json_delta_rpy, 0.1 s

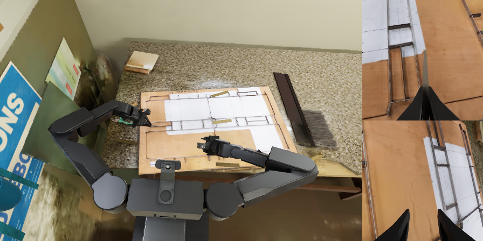R 346 -157 107, 52 57 -64, 80 -7 60, 36. L 438 148 109, -1 -70 -72, -100 3 -1, 7. Camera -184 -46 1088, 56 1 -83, 5 -100 2

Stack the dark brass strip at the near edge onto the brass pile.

{"right": {"position": {"x": -6.0, "y": -6.1, "z": -2.9}, "rotation": {"roll": -0.3, "pitch": 2.3, "yaw": 0.6}}, "left": {"position": {"x": -1.0, "y": 8.9, "z": 0.0}, "rotation": {"roll": -0.2, "pitch": 0.2, "yaw": -0.6}, "grip": 0.01}}
